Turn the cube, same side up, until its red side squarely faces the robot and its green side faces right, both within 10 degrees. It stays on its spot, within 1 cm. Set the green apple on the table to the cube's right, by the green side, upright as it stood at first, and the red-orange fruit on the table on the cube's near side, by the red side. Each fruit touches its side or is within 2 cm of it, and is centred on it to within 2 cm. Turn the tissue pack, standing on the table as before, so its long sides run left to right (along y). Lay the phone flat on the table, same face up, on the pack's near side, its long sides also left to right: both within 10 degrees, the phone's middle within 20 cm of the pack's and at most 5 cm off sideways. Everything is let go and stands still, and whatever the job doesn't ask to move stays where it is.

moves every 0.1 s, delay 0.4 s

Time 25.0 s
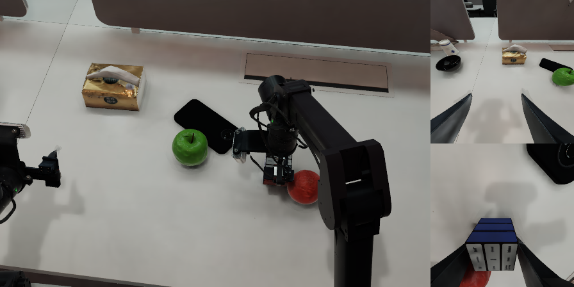C558 R535734380500600496512504599070 L415699371508549587600500491088

R501492499
R501485499
R501476498500501501500
R502470496500503501500
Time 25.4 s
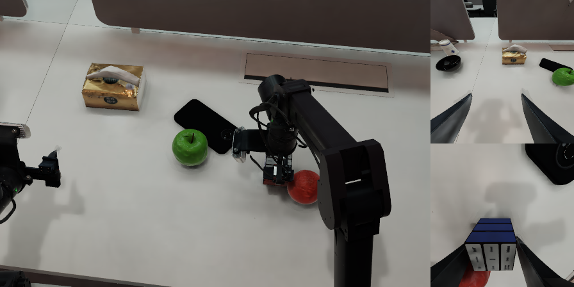C558 R535734380499600496512504599070 L415699371508549587600500491088

R507474491501510504500
R512483486501518507500
R518488481502527509509
R520488479504533511509
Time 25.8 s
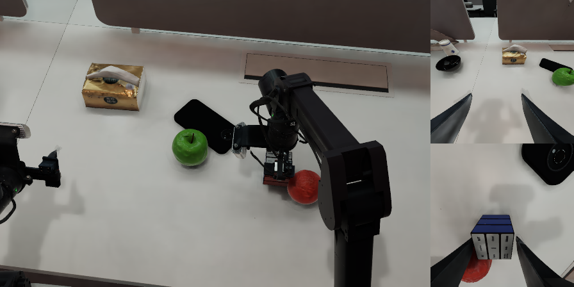C558 R535727380500600496513504599070 L415699371508549587600500491088

R520486479506535512509
R519487481507535511505
R516489485507530509506
R513491488506526508500
